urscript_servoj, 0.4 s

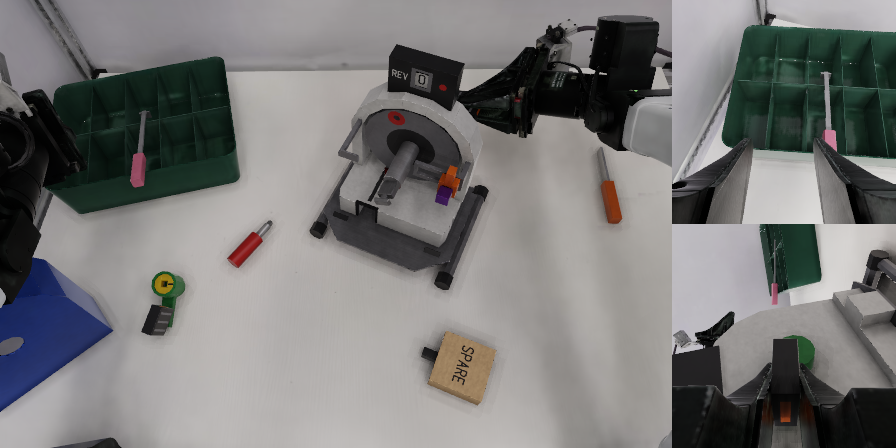R joints 2 122 86 5 -60 62, 490 -123 180, 40 88 -26, -10 -24 -97, 16. L joints 11 70 45 9 -7 -2, 389 407 236, 91 31 -26, 32 -95 1, 42. Camera -3 6 703, 50 7 -86, 4 -100 -5
servoj([0.0415, 2.1302, 1.4957, 0.0843, -1.0408, 1.0881]) # right
rq_move(207) # right
servoj([0.1985, 1.2232, 0.7910, 0.1566, -0.1298, -0.0304]) # left
rq_move(128) # left

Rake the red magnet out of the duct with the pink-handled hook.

rq_move(244) # right
servoj([0.1075, 1.3954, 0.8233, 0.3473, -0.1704, -0.0669]) # left
